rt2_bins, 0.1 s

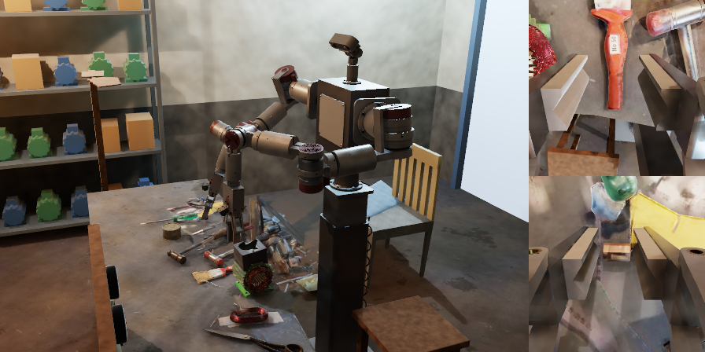R 502 -169 22, 32 -12 -94, -36 -93 0, 26. L 513 266 108, 3 2 -100, 11 -99 -1, 37. Camera 943 1736 899, -32 -88 -34, -94 35 0

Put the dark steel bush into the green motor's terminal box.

0 128 128 128 128 128 128 222 127 127 131 128 126 124 137
